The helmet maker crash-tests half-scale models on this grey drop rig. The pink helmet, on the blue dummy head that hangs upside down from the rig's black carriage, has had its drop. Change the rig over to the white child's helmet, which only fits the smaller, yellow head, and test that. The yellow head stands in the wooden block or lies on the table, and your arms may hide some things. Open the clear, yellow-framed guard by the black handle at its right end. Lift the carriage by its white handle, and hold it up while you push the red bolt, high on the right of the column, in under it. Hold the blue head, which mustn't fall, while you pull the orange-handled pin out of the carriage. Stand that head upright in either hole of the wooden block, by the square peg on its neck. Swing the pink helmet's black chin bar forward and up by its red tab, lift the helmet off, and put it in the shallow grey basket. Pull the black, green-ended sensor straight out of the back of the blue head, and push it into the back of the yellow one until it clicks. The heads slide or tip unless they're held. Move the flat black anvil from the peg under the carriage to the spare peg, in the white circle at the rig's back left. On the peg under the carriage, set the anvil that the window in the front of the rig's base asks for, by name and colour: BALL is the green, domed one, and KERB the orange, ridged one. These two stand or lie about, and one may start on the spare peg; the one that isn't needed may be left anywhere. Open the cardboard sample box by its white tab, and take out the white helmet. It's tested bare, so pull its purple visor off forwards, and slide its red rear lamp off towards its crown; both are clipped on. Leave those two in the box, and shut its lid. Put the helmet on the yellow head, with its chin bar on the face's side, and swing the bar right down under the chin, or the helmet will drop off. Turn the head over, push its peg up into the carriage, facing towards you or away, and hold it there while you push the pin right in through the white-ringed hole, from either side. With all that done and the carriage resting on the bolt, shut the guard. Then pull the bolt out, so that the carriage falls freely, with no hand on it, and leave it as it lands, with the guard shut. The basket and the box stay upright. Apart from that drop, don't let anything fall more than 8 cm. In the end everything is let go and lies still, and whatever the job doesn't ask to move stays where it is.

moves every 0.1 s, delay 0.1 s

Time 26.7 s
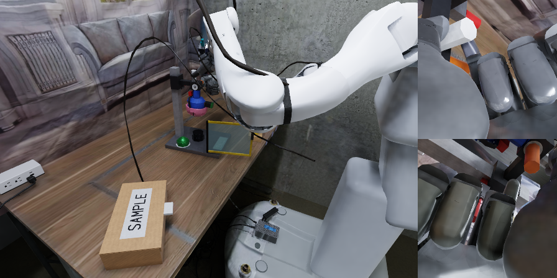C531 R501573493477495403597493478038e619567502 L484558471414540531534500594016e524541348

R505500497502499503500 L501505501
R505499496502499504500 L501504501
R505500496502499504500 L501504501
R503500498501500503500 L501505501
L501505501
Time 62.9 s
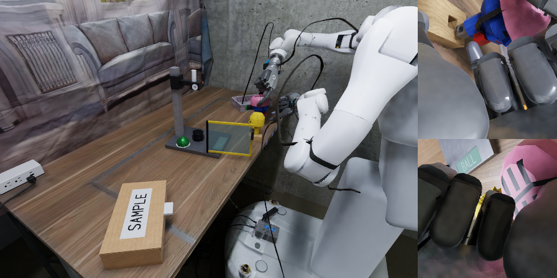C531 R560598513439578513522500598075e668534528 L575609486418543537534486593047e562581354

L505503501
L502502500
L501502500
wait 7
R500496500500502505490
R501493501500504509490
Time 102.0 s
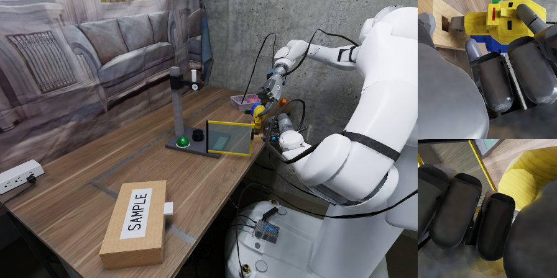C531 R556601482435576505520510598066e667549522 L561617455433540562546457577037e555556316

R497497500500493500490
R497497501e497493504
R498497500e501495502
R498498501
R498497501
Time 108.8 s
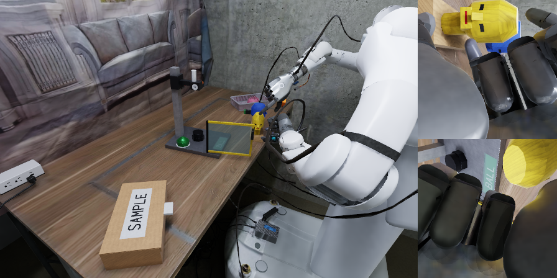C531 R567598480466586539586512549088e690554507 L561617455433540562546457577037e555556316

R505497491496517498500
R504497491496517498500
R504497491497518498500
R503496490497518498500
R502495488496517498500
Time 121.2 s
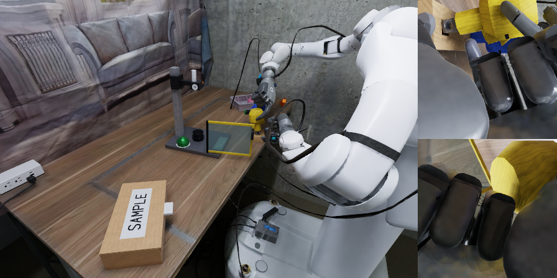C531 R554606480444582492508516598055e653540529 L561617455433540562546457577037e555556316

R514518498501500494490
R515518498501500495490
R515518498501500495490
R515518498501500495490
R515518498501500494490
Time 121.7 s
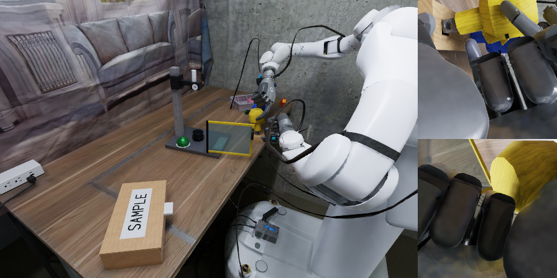C531 R553606480444582492508515598055e653540529 L561617455433540562546457577037e555556316

R515518498500500494490
R515518498500500494490
R515518498501500494490
R500500500500500500490
hold
R502497500
R502497500
R502495500
R500493500
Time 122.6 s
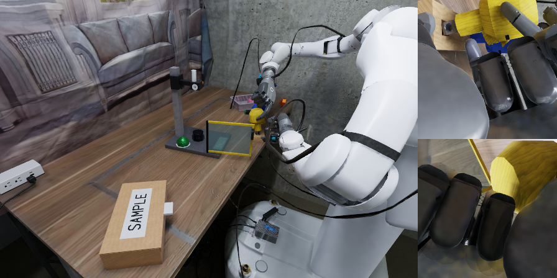C531 R554606480445583492509515598055e653539529 L561617455433540562546457577037e555556316

R499487500
R498482500
R498486501
R498492501
R500497501
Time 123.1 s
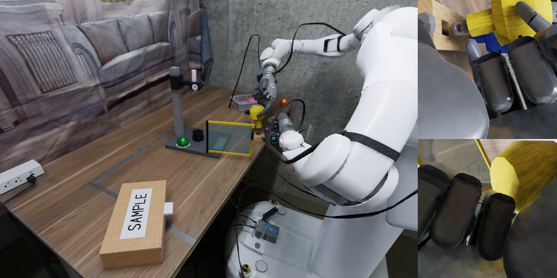C531 R554602480445583492509515598055e653538530 L561617455433540562546457577037e555556316

R499497500
R499497500
R499497500
R499497500
R499497500
R499497500
R499497500
R500498499
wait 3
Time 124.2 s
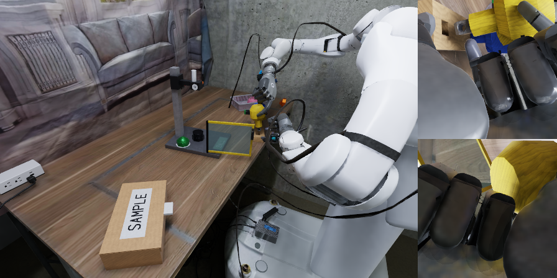C531 R554601480444583492509515598055e655537530 L561617455433540562546457577037e555556316

hold
R503500500501502504490
R506500499502503508490
R508502498501502507490
R509502496501502507490
R509502497501503508490
R509502496501502507490
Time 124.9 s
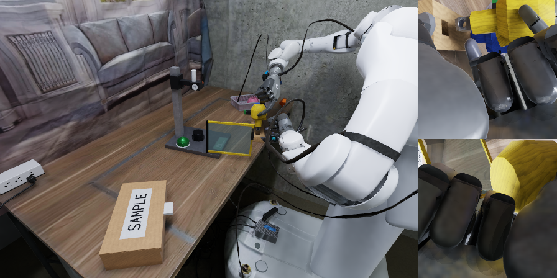C531 R556600480433574498512514598055e664532529 L561617455433540562546457577037e555556316

R507503496e512497497
R503502498e504504498
hold
hold
hold
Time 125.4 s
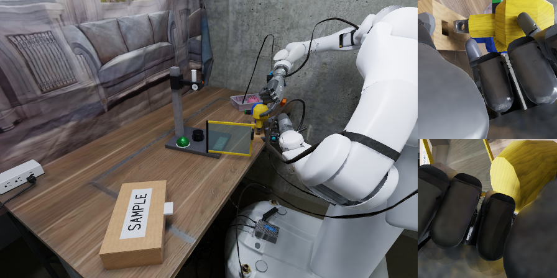C531 R558601480431572498512514598055e669530528 L561617455433540562546457577037e555556316

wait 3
R501505502
R501509505500502500490
R501510504
R502509502
R501508500e502512496
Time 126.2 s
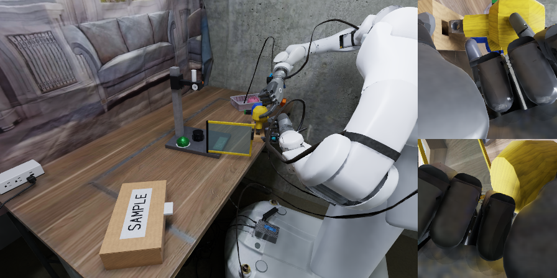C531 R558604481431572500514514598055e669531528 L561617455433540562546457577037e555556316

R500507499e502515495
R500505499
R500505501
R500507500
R500508500
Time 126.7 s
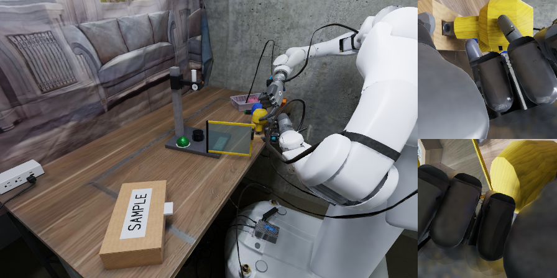C531 R558607481431572500514514598055e670536527 L561617455433540562546457577037e555556316

R501509499e502515495
R501509499e502517494
R500506500
R500505500
R500506500
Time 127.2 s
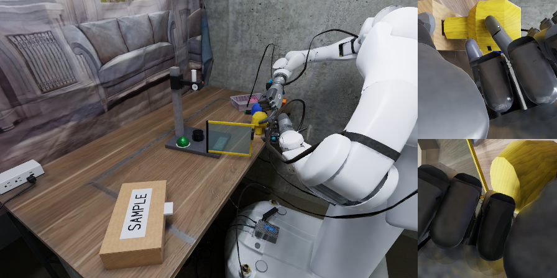C531 R558611481431572500514514598055e670540525 L561617455433540562546457577037e555556316

R500506500
R501504500e501508497
R501503500e501507497
R501503500
R501503500
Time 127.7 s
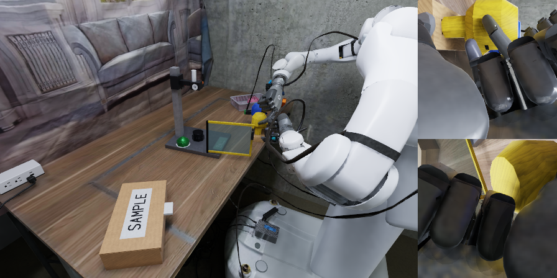C531 R558611481430572499513514598055e670542524 L561617455433540562546457577037e555556316

R501503500
R501503500
R501503499
R501503499
R501503500
R501503500
R501503499
R501504499
R501503500
R502503500500500500539
R502503499500500500539
R502504499500500499530
R501502501501500499505
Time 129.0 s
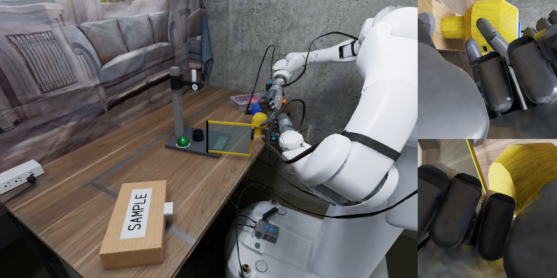C531 R558612481430572499513514598087e670542524 L561617455433540562546457577037e555556316

hold
hold
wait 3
R509492500
R517483500
R525480503501503505500
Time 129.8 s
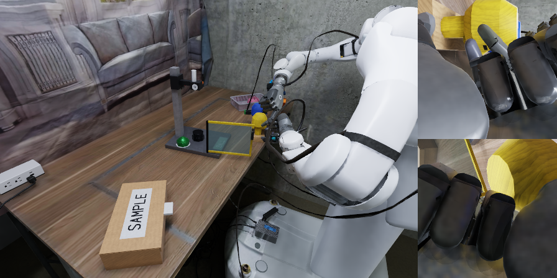C531 R561609481431572500514514598087e674540523 L561617455433540562546457577037e555556316

R531483506501506509500e553478480
R526491501501504506500e546506476
R528492507501508510500e562527459 L500490500
R529494517502512513500 L500480500
R531495523504512512500 L499482501
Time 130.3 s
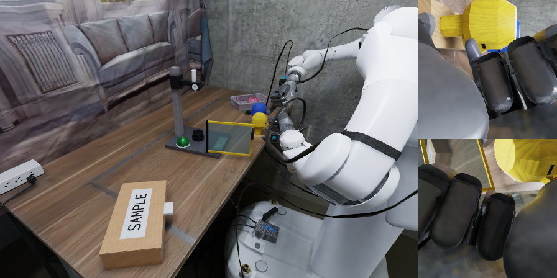C531 R572605485420560510522514597087e693536514 L561614455433541562546457578037e555555316

R529493526505509511500 L499492501
R521492521505506509500
R517495525506505507500e521484484
R515494529509503507500e516480491
R516497533510503505500
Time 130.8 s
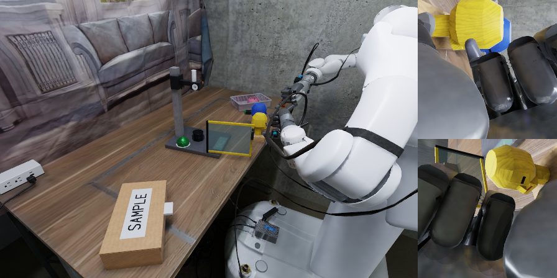C531 R581601497413544524530507595087e711538497 L561612455433540563546457577037e554554315

R512500529509503505500
R507501525508502505500
R505503521506501503500e501488504
R504503516505501502500e500485508
R504503512504501502500
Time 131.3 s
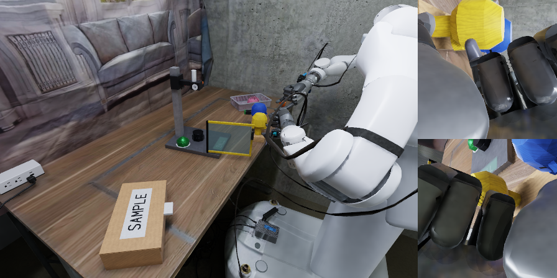C531 R584601508411533532532496595087e714534495 L561612455433540562546457577037e554554315

R504503510503501501500
R503502509503501501500e499492504
R502502509503501502500e499491505
R503503508503500501500
R503503508503501501500
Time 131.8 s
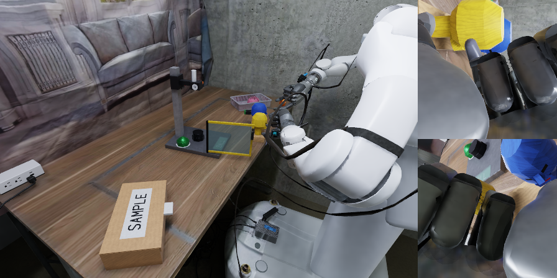C531 R585602512411529534533492594087e714531497 L561612455433540562546457577037e554554315

R502502507503501501500
R502502504e499495503
R501501502e499495504
hold
hold
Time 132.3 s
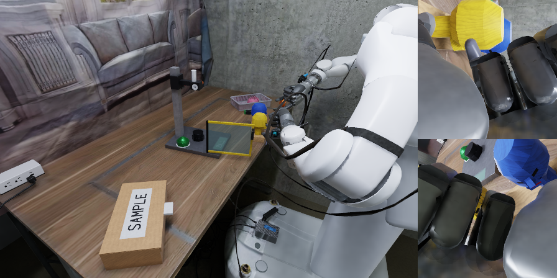C531 R586602514411527536534490593087e712530499 L561612455433540562546457577037e553553316

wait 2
R491504497498496501500 L495491507497498498500
R482508493496492502500 L491482514494497496500
R475511491495491502500 L489471524494497495500
R473513492495491501500 L488471528493497494500
R475512492496491501500e463503530 L489472529494497495500
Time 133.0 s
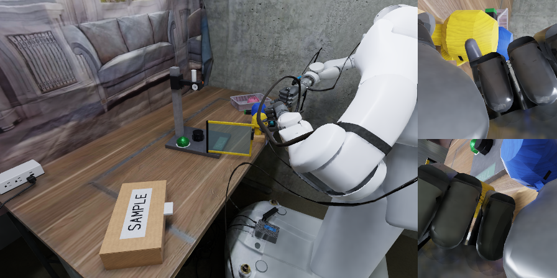C531 R577605511406527523523497597087e704532507 L557606461434554552538463585037e549553321

R479511497498494501500e470503521 L489475532496498495500
R483510500499497500500 L490481536495498493500
R484508500 L487484536495497494500
R483506501 L486486537494498494500
R484506501e492519500 L488490538493498492500
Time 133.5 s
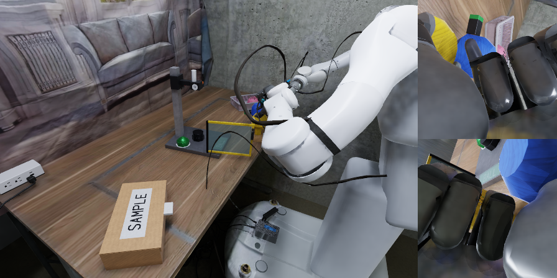C531 R567609510405526517518499598087e692534515 L554599477441568542529469591037e540558338

R487505502e496524495 L487490536494498493500
R491501500 L488493536491498492500
R495498500 L489496535489498492500
L490494527493499495500
L492497522492499495500
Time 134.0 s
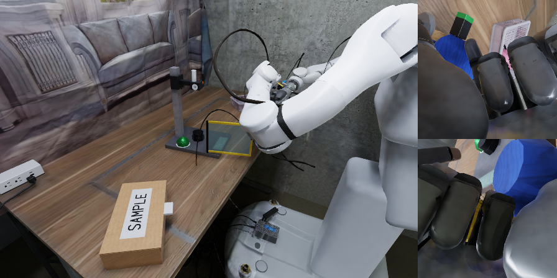C531 R564610511405526517518499598087e690539515 L550596493450582530523480595037e533558361

Re502508495 L495501520489499494500e495493541
Re503509495 L495499520491499496500
R499498500 L495499516492499496500
R498496500 L496501513492499496500
R499498499 L497501512493499497500
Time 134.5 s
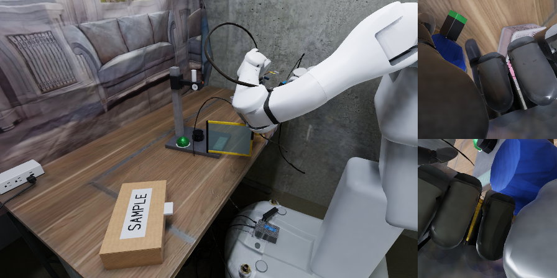C531 R564610511405527517518499598087e691541514 L548596500458589514521494598037e531554376

L499502510494499497500
L499502506495499498500
L499502506495500498500
L500502507495500497500
L499502508494499497500
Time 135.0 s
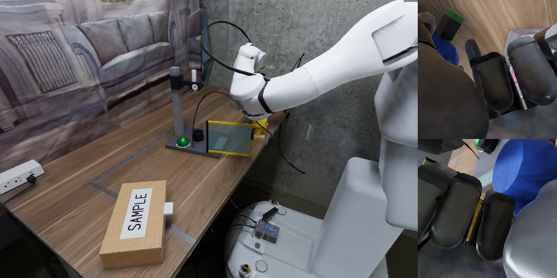C531 R564610511405526517518499598087e691541514 L548596504462592506520502598037e530550385

L499502505496500498500
L499502503
L500502501
L502502500
L502502500
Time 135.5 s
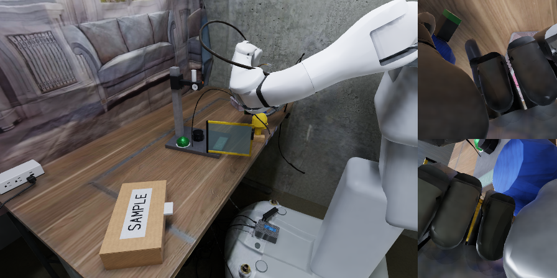C531 R564610511405526517518499598087e691541514 L547597505463593503520505598037e530548389

L502502500
L502502500
L502502500
L502502500
L502501500
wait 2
R500500500499500500460
R500500500499500500460
R499500501500500500460
R499500501500500500460
R500500501500500500460
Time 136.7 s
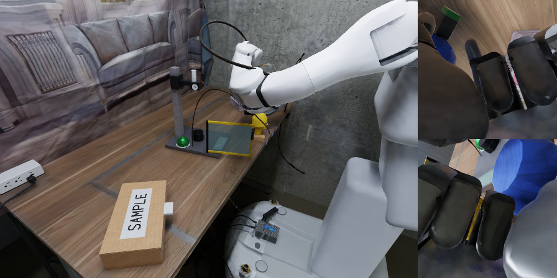C531 R564610510405527517517499599060e691541514 L548597505464593503520505598037e531548389

R500500501500500500460
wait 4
L503509505501498498500
L507518509501496495500
L509528510501495493500
L508529511501496493500
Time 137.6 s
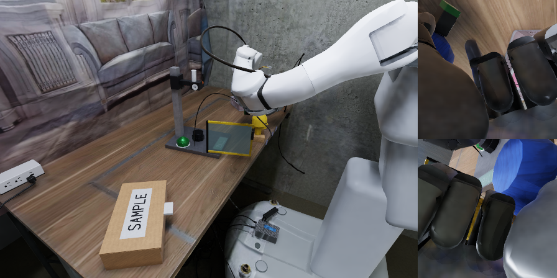C531 R564610510405527517517500599060e691541514 L550602508469595503516502599037e533550390

L507525508501497494500
L502521505500498496500
L499518503
L497515502500499499500
L499511501
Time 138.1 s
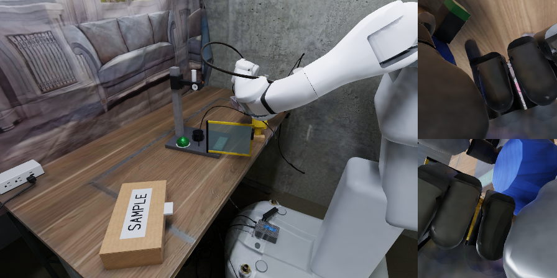C531 R564610510405527516517500599060e691541514 L551612511475597503513500599037e536554391

L498509500
L498508500
L498508500
L498508500
L498508500
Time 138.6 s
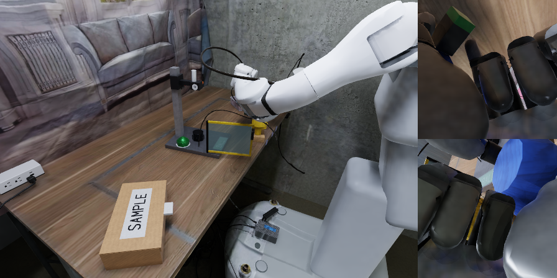C531 R564610510405527516517500599060e691541514 L550616511475597503512500599037e537555391

L498506500
L499503500
hold
hold
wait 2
L500500500500500500461
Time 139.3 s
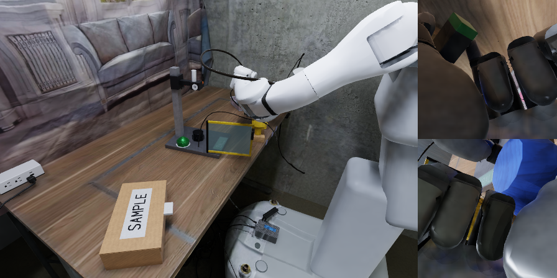C531 R564610510405527516517500599060e691541514 L550617511475597503512500599037e537555392

L500500500500500500461
L500500500500500500486
L500500500500500500486
L500500500500500500486
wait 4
L495500500
L490500501
L484500501
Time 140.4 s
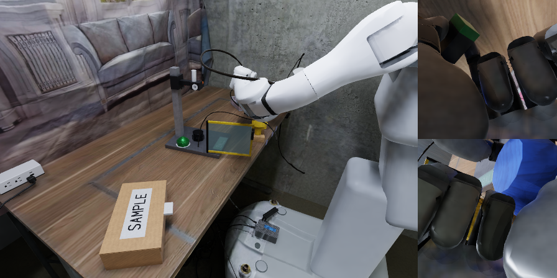C531 R564610511405527517517500599060e691541514 L550617512476597503514500599017e537555392

L480500501
L481500500
R501501498 L479501500499497502490
R502502498 L476502499499497502490
R502502498 L474502499499496503490
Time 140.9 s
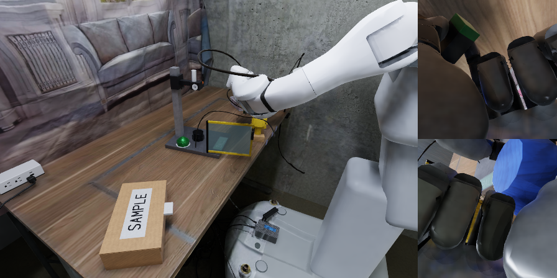C531 R563609511405526518518499598060e691541514 L549617513478597505516499599017e536553394

R503502497 L472502498499496503490
R503503496 L470503498499496503490
R503503496 L469503498498496503490
R503503497 L477502498499496502490
R502501497 L495498500
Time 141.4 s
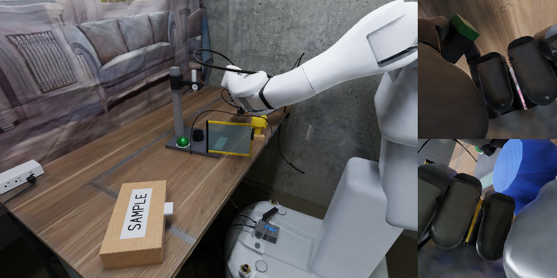C531 R563610511405526517518499598060e691541514 L540618512475597502512501599017e535551394

R502501497 L499498501
R501501497 L499498500
R501500497 L499498501
R501500497 L499498501
R501500497 L499498501
R501500497 L499498501
R501500497 L499498501
R501500497 L499498501
R501500497
R501500497
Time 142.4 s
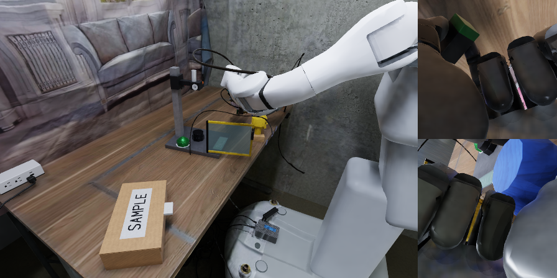C531 R564610511405527517518499598060e691541514 L540618513475597503512500599017e535551394

R500500498
hold
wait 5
R500500499500500500532 L497500489500501500490
R500500499500500500532 L493499479
R500500499500500500525 L489500469499502500490
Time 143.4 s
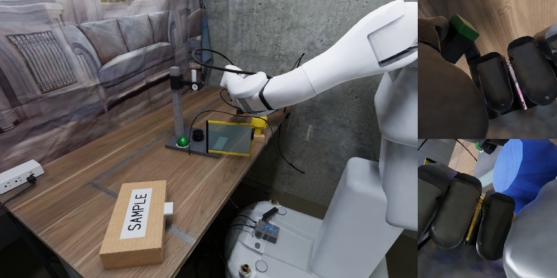C531 R564610510405527516517500599082e691541514 L539617509475597503512500599017e534552390

R500501501500500500505 L490499466
L492499472
R510497501 L492499472500502501490
R519494500 L492498468
R519494499 L492498471
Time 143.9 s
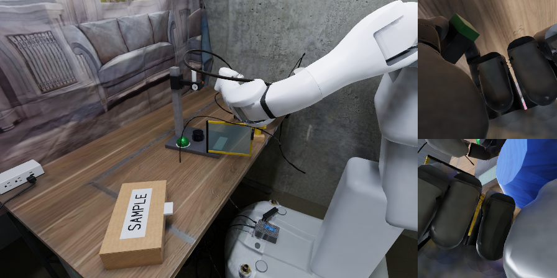C531 R567609510405527516516500599086e694540512 L534617493475597503515501599017e530552377

R523491496501500502500 L494499478500502500490
R529487492502499504500 L497499482
R531487491502499504500 L495499484
R526491485503501505500e523484485 L498499491
R522495477504502506500e522484485 L501499497
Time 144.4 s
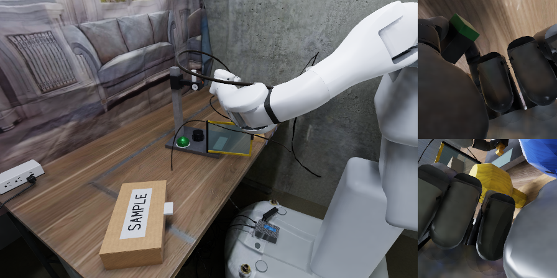C531 R579604505403520516516498599086e704537505 L531616484474597503516501599017e528552369

R522500472503502505500 L502499500
R509503473502504501500
R496505475501505498500
R492503476500503497500e502495500
R494504480500502497500e500496502
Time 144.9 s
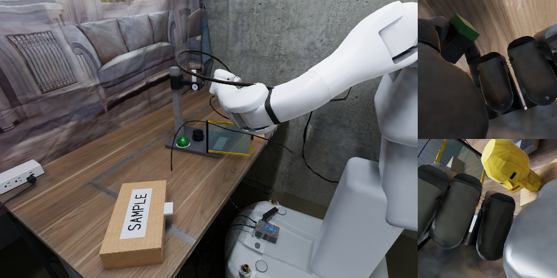C531 R582606492404519522521494598086e711533500 L531616485475597503517501599017e528552368

R496503486
R495501490500501498500
R493500494500500497500
R492499495500500497500
R492498497501500498500
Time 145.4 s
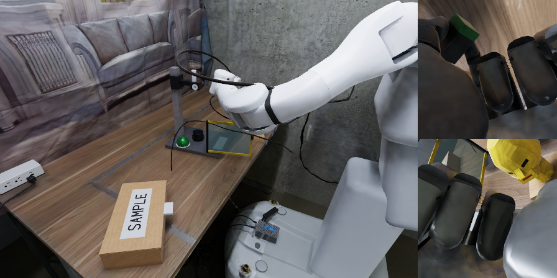C531 R580608486406524522522494597086e710532501 L531616485475597504517501599017e528552368

R492497497501500498500
R493497498
R492497498501500498500
R494498500
R496496501
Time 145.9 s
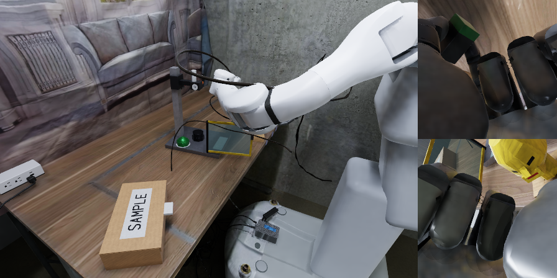C531 R577607484407528522521493598086e708531504 L531616485475597504517501599017e528552368

R498498503
R499499503
R499499504
R499499504
R499499503
R499499503
R499499503
R499499503
R499499503
R499500503
hold
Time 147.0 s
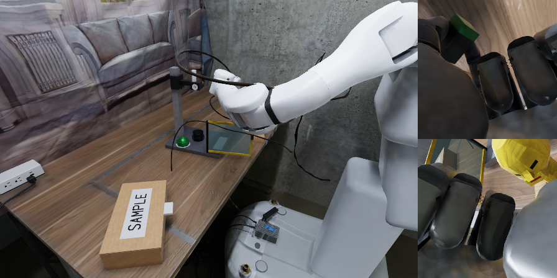C531 R577607484406527522521492598086e706532505 L531616485475597504517501599017e528552368

hold
R491502496498499501493
R483503491496498502493
R476504489496498502500
R476506491497499502500e480518510
R480505492497499502500e487522503
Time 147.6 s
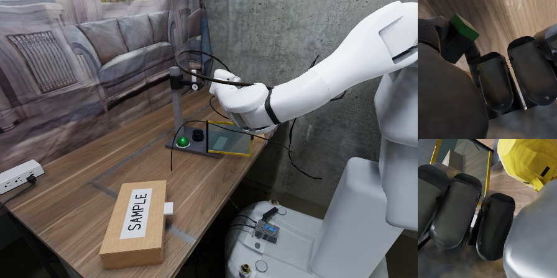C531 R569608481405526519519497598082e700535509 L531616485475597504517501599017e528552368

R483505496
R485504500
R488504501e494516498
R492503500e499516494
R493501500
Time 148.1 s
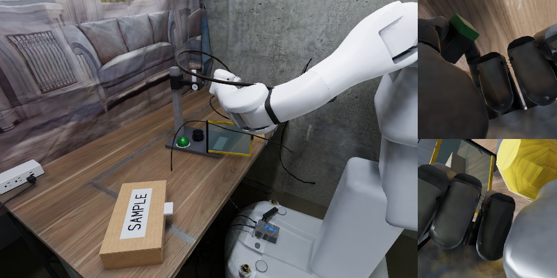C531 R562610480405526519519499598082e696542510 L531616485475597504517501599017e528552368

R493501501
R493502501
R493503501
R492503501e496512496
R495502501e499511495
